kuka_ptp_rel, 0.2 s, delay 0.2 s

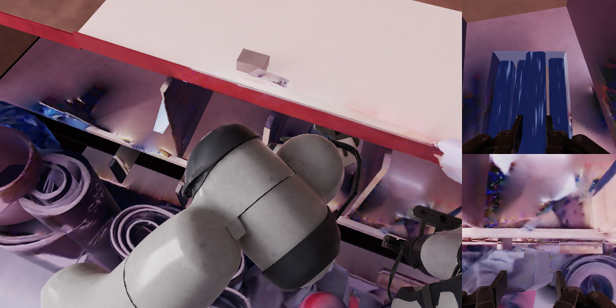R joints 17 15 -28 -162 -34 198 27, 428 -271 130, 34 -1 -94, -4 -100 0, 60. L joints -41 44 14 -118 -15 190 -6, 634 -23 99, 51 -9 -86, -21 -98 -3, 29. Camera 43 58 1047, 48 16 -86, 33 -95 0

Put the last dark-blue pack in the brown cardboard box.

R: PTP_REL {A1 0.06, A2 0.00, A3 -0.03, A4 0.00, A5 0.00, A6 0.00, A7 0.00}
R: GRIP(60.4)
L: PTP_REL {A1 0.19, A2 0.73, A3 -0.47, A4 -0.59, A5 -0.22, A6 2.78, A7 -0.15}
L: GRIP(0.4)
